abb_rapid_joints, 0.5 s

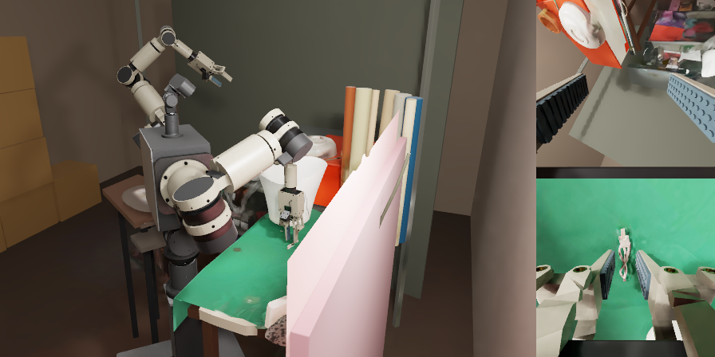R joints 20 106 131 72 132 -48 32, 370 -133 34, 5 4 -100, -54 84 0, 23. L joints -121 41 73 -93 53 -81 -42, 341 521 496, 78 2 -63, -31 88 -36, 76. Camera -230 -1394 766, 35 87 -34, 93 -37 0
T_ROB_R: MoveAbsJ [20.0,106.1,131.3,72.0,132.5,-47.8,31.6], vmax, fine, tool0;
T_ROB_R: g_MoveTo 22.7;
T_ROB_L: MoveAbsJ [-121.1,41.3,73.5,-92.6,52.8,-81.3,-41.6], vmax, fine, tool0;
T_ROB_L: g_MoveTo 75.6;

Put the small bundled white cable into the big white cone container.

T_ROB_R: MoveAbsJ [19.0,105.2,132.2,73.9,128.5,-46.8,34.2], vmax, fine, tool0;
T_ROB_R: g_MoveTo 23.0;
